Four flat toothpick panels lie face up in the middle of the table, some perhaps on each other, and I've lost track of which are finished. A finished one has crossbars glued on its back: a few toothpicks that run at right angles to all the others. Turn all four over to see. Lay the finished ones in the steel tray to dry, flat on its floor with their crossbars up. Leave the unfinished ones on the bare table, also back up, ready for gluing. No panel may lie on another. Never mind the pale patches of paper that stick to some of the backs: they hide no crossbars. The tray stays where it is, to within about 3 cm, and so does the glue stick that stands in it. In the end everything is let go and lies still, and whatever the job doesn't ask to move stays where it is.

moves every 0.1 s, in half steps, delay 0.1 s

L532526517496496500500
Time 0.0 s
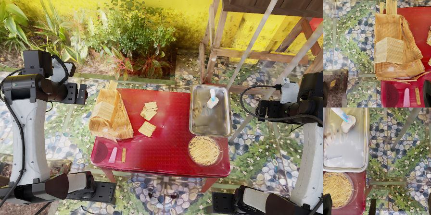C560 R601652331504588548600500492098 L425651348502586550600502492098

L562554536494492501500
L586576551490488499500
L581578562492480501500
L576574570496474500500
L576572570498472502500
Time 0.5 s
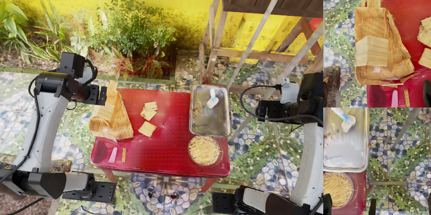C560 R601652331504588548600500492098 L443665355503591541600501491098

L578572568498472500500
L578572568498472500500
L579576566498472500500
L581576566498474502500
L584570568498476502500
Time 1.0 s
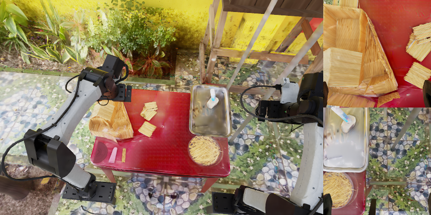C560 R601652331504588548600500492098 L461683365498594533600502501098

L586562571500476500500
L586558571502476500500
L588562567500478500500
L583566562498478500500
L581568558494480503500
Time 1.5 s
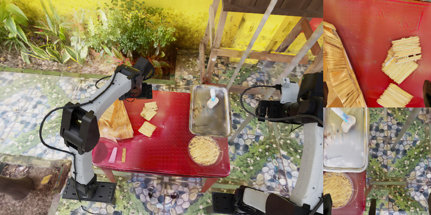C560 R601652331504588548600500492098 L482700379495596528599502510098

L561568544490482505500
L546566531489484509500
L519558510485488512500
L504548500483490514500
L493534493485494514500
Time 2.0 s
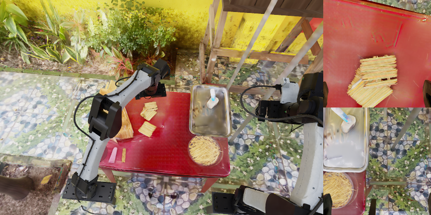C560 R601652331504588548600500492098 L492712386492597522599504516098

L489526491487496511500
L487516489491496511500
L489510489493496509500
L491508493495498507500
L491508495497498506500
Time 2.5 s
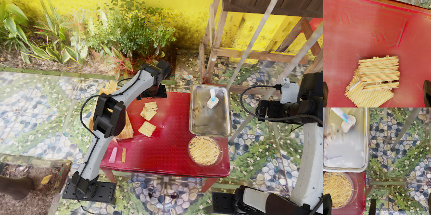C560 R601652331504588548600500492098 L491714385490598519598507517098

L491508495497498506500
L491508495497498506500
L493508495497498506500
L494506497
L496502498
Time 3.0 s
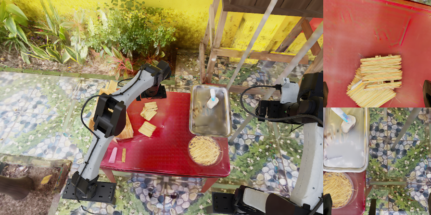C560 R601652331504588548600500492098 L491715385488598517598509518098

hold
hold
hold
hold
hold
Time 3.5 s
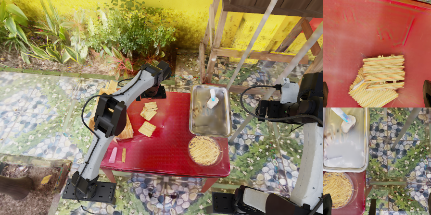C560 R601652331504588548600500492098 L490715385487598517598510518098

L502514500500494500500
L502528500500490500500
L504542500500484500500
L504552498500482500500
L502556496498484500500
L499556494498486500500
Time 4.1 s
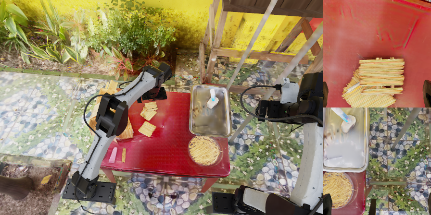C560 R601652331504588548600500492098 L491721384485598516596511526098

L498542496500490500500
L498536498500492500500
L500532498
L500532498
L498530496
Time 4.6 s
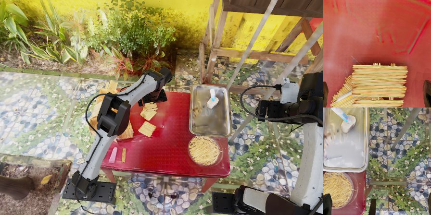C560 R601652331504588548600500492098 L491725385485598516595509530098

L498530496
L495530494
L495532494
L495530494
L495528494
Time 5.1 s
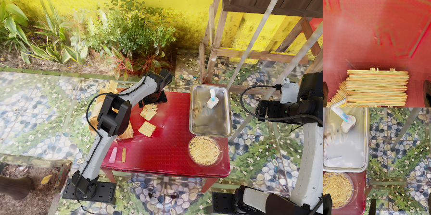C560 R601652331504588548600500492098 L491728385485598516595510530098

L495522494498500502495
L495518494498500502495
L495516494498500502492
L495516492496500502492
L495516492496500502492
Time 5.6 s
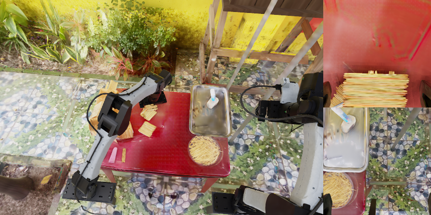C560 R601652331504588548600500492098 L492729385485597517595509530088

L495516492496500502492
L493514493496500502492
L491514491496500502492
L489512489494500503492
L489512487494500505492
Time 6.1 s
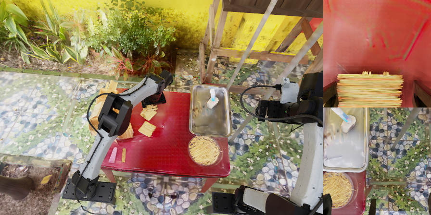C560 R601652331504588548600500492098 L493729386487597519595507530073

L486512485492500505492
L484512486492500505492
L482510484490500505492
L480510484491498507492
L480510484491498507492
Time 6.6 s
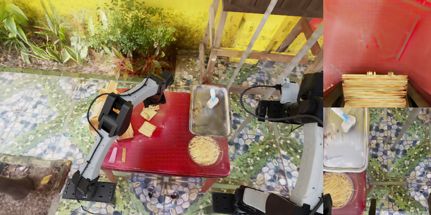C560 R601652331504588548600500492098 L494730386488597520595506529064

L480510484491498507495
L480510484491500507506
L480510484491500507500
L480510484491500507500
L480510484491500507500
L480510484491500507500
L480510484491500507500
L480510484491500507500
L480510484491500507500
L480510484491500507500
L480510484491500507500
L480510484491500507500
L480510484491500507500
L480510484491500507500
L480510484491500507500
L487492489491500507500
L495474494491500507500
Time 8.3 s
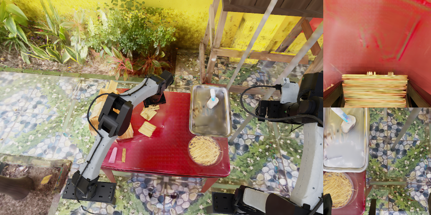C560 R601652331504588548600500492098 L494730386487597519595507530064

L500454498492500505500
L509436505
R462510506511482509495 L514412499504502485500
R425520514524466520495 L526392497513504472500
R395524519535450526492 L538368482519506450500
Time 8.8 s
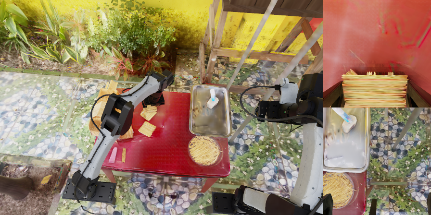C560 R598655331499588548600503496094 L490728380480598507594517529064

R380510527545442529492 L554336474527508429500
R375500535552438531493 L572316474535510410500
R373500539554438533500 L586314479540512399500
R373498539554436535500 L591334484539514393500
R373494539556438534500 L589350487537516394500
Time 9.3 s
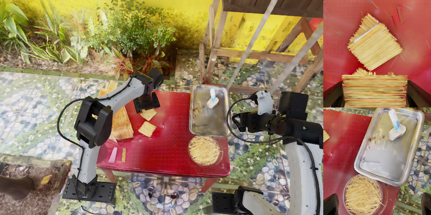C560 R576664334464573559593520531085 L491709364514599509594484529064

R373488537556438534500 L586362497537518392500
R371486534558436536500 L585362505539518391500
R373482532560438536500 L583356509541518389500
R374480529560438538500 L579350510543520389500
R376478529558438538500 L577342510545520389500
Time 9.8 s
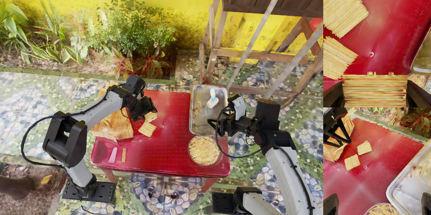C560 R553671338430547554569524568085 L495702355558580511576441527064

R378480529557438540500 L573334506548520386500
R380480525557440540500 L569326503550520386500
R381476517559440540500 L562318497551520388500
R395468511558446538500 L556314500553520396500
R408462508556450534500 L548310497556520402500
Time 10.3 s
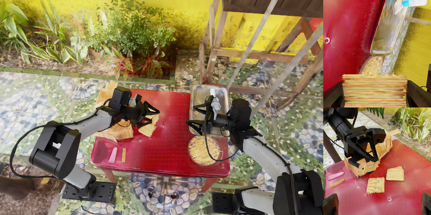C560 R530678344407520532536519592085 L500697351589543515538411526064

R434458501547462529500 L538320496555520416500
R451458495539470524500 L529336491553518426500
R471452495532482517500 L521360492546516445500
R483456496523488512500 L515374492544514459500
R492464497517492506500 L513380493545514469500
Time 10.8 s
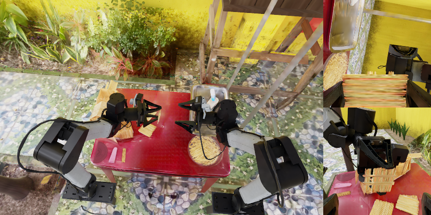C560 R521677344402504519519505598085 L504687351598514517510402520064

R494474499511494505500 L511394491542514475500
R494482501506496503500 L509408489538512480500
R494484501506496503500 L509414491536512482500
R496488502 L507420493535510484500
R496496500 L508428497533506486500
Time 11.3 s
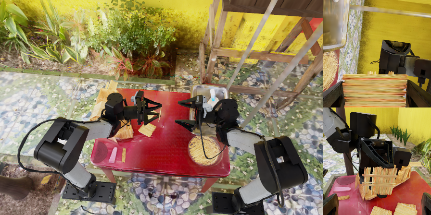C560 R521673344401501516516501599085 L505680351599506513505401512064

L506438499527504489500
L502456500521502492500
L502476500512500495500
L502494500
hold
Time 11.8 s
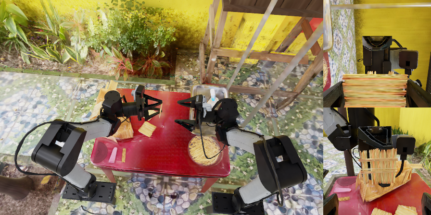C560 R520674344401501516516501599085 L505673350599500512500400501064

L498504502
L498506502
L498506502
L500506502
L500506502
L500506500
L500506500
L500506500
R478500502 L498506502
R456498505500502502500 L498506502
R440496506 L500506500
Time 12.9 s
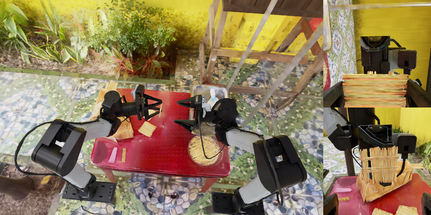C560 R517674343401501514514501599085 L505673350599500512500400501064

R445494512500506504500 L500506500
R464492518503508506500 L500506500
R474490519503508506500 L498506500
R478490518504508504500 L500506500
R477486514504506504500 L500506500
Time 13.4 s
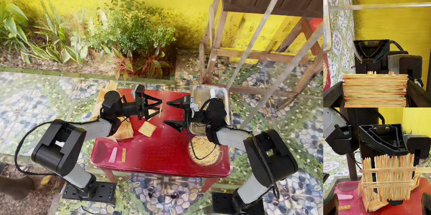C560 R508675344401500514514503599085 L505673350599500512500400501064

R483486512504506504500 L500504500
R487492511502506502500 L500504500
R487494511502506502500
R485494512
R487494509
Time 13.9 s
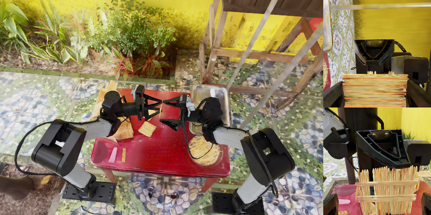C560 R505674345401499515515501599085 L505673350599500513500400501064

R491494509
R491494511
R493494511502504500495
R495498509500504500495
R499498506500504500492
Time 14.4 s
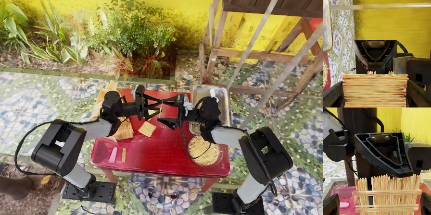C560 R503673345401498515515501599080 L505673350599500513500400501064

R501500506500504500492
R501500506500504500492
R501500506500502500492
R500500504500502500492
R500500504500502500492
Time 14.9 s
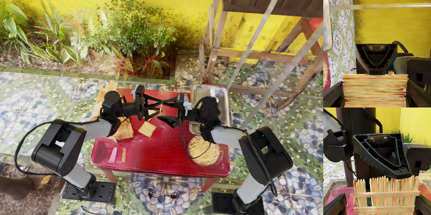C560 R503673346401498516516501599064 L505673350599500513500400501064

R500500502500502500492
R500500502500500500492
R500500500500500500492
R500500498500498500492
R500500496500498500492
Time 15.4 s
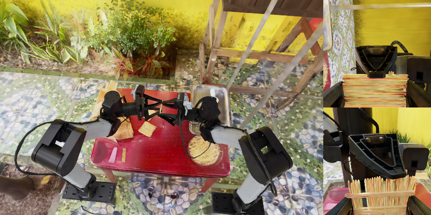C560 R503673347402498518518501598051 L505673350599500512500400501064

R499500494500496500492
R499500494500496500492
R499500494500496500495
R499500494500496500495
R499500494500496500506
